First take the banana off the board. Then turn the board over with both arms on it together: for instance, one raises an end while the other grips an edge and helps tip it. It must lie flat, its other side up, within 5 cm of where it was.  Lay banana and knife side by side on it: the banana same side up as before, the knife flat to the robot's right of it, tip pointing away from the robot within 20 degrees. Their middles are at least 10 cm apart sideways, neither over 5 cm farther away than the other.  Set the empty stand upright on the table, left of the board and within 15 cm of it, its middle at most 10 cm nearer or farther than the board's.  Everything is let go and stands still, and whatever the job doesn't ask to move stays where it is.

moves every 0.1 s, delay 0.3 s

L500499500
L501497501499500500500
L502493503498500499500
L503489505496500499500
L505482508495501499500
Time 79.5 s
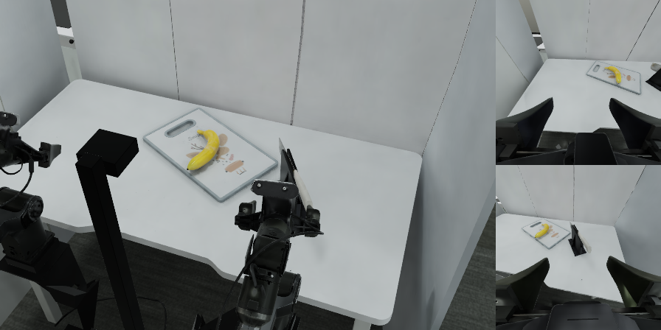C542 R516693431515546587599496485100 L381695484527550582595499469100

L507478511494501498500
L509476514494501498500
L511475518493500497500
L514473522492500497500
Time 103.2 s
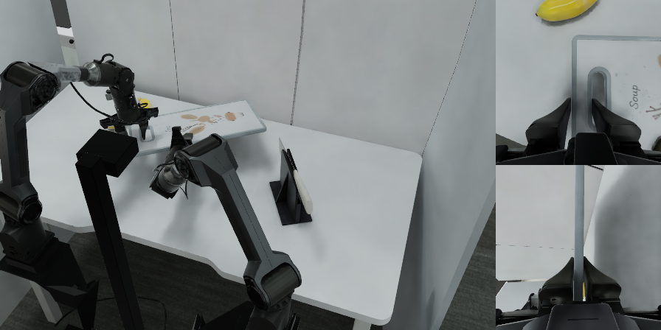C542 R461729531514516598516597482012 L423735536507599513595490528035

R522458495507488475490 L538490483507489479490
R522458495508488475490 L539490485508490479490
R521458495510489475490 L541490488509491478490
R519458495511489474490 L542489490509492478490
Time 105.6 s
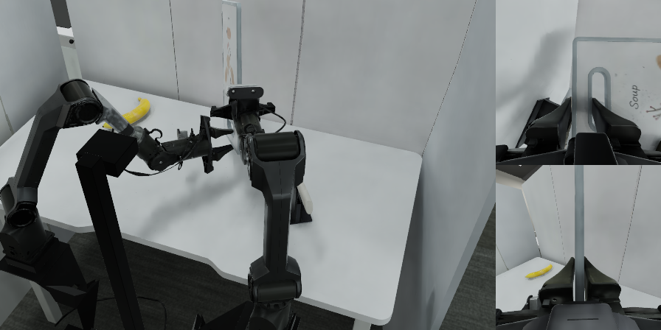C542 R492688526480499598598505520011 L490726527584518552496408539035

R493485496504500492490 L512494501507503495490
R493485496504500492490 L512494501507503495490
R493485496504499494490 L509495501506503497490
R493485496504499496490 L505496501506503499490
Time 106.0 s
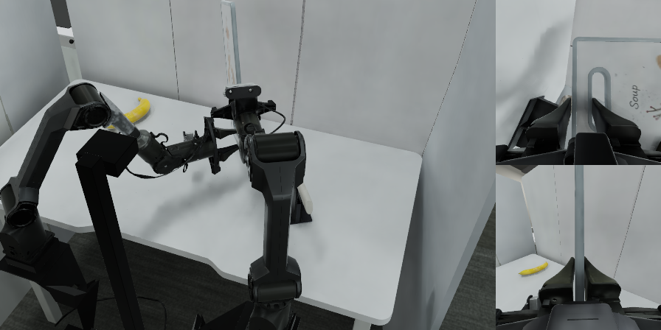C542 R493687526482500598598496518011 L494726527586511551489408538035

R492486496504498498490 L503496501506502500490
R492486496504498498490 L502496502507502501490
R492485496505498499490 L501496502507501501490
R493486496504498499490 L501497502507501501490
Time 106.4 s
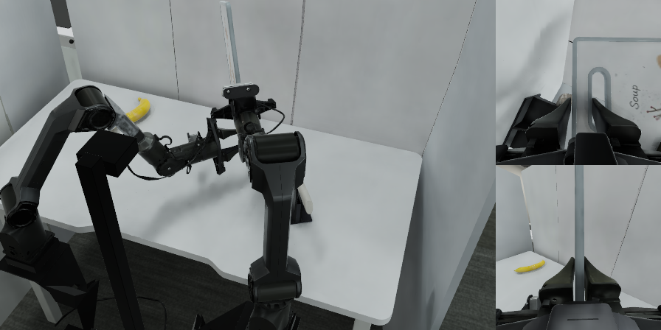C542 R493687526483501598598492517011 L496726527587507550485409539035

R494489497503498500490 L501499502506501502490
R495492498 L500502501505501503490
R496495499 L500505500503501503490
R497497500 L500506499502500503490
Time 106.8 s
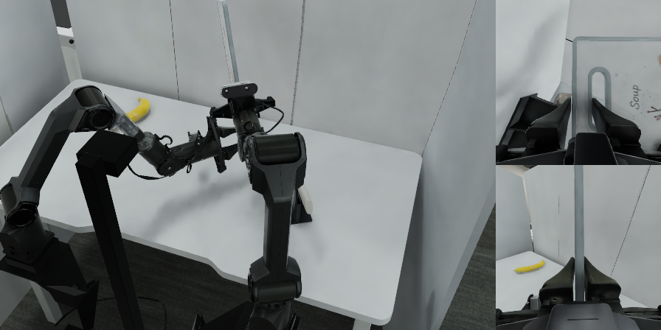C542 R492685526482500598598489518011 L496724527587504549483408536035

R497497500 L500506499501500503490
R497497500 L500506499501500503490
R498498500 L501506498501500503490
R498498500 L501506498
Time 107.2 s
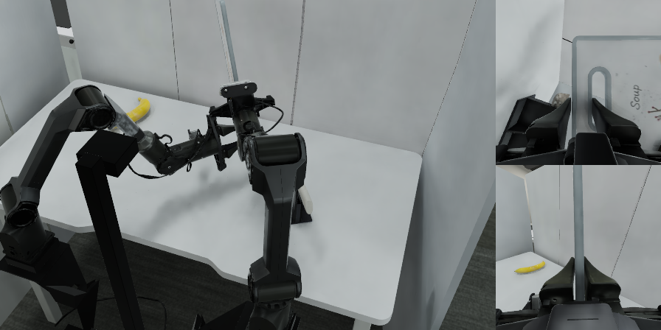C542 R492685525482499598598489518011 L496723528587502549483408534035

R498498500 L501506497
R498498500 L501506497
R498498500 L502506497
R498498500 L502506497499501502516
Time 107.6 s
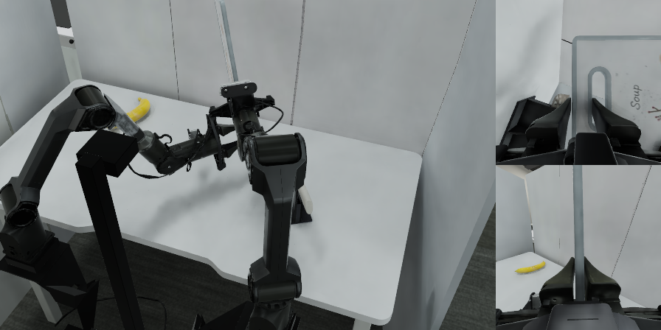C542 R492685525482499598598489518011 L496723528587502549484407533035

R498498500 L501506497499501502516
R498498500 L501506497499501502514
R505493501503502503490 L499507498494500499500
R511491503503504505490 L499504499493500498500
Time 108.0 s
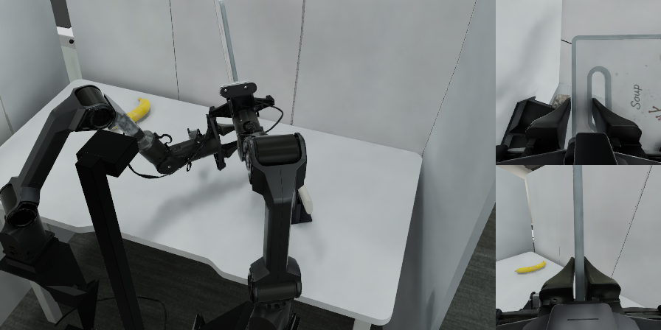C542 R491685525480500598597488520011 L496723528587502549485406530042

R511490503503504505490 L498503500494499498500
R510491502503503503490 L498503500495499499500
R507491501503502502490 L492505499497500499500
R505492501503501500490 L485506497
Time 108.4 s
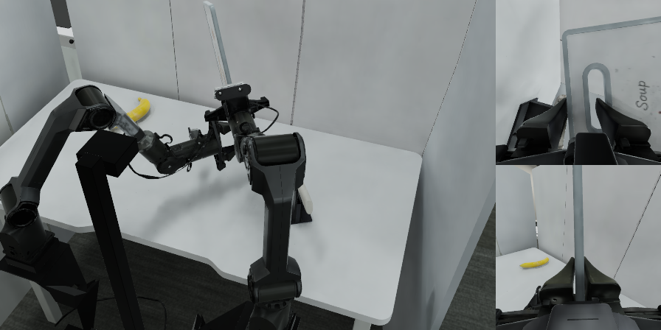C542 R488687525478503598597487522011 L497724528588503548487405529050

R504492501503501500490 L473506494
R503492500504501500490 L464505492
R501492500503500500490 L459501500502497505500
R500494500 L458497508503495509500
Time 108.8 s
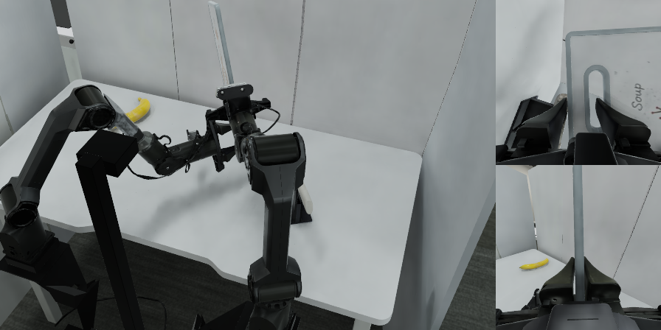C542 R489687525479502598597489521011 L494724528587503549485407533050

R500497500 L457495514505493513500
L470499510504495511500
R496501501501501494490 L470504510504495513500
R493504502501501489490 L466505512504494514500
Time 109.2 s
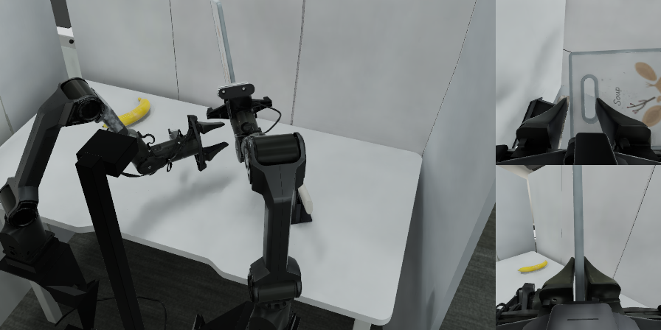C542 R490686525480500598597490520011 L482722529585505552487406531050

R491507503501501485490 L460504514504492516500
R492507502501500489490 L469505511503494513500
R490509502500500489490 L468505511503494513500
R489510503501500488490 L464505513503493514500
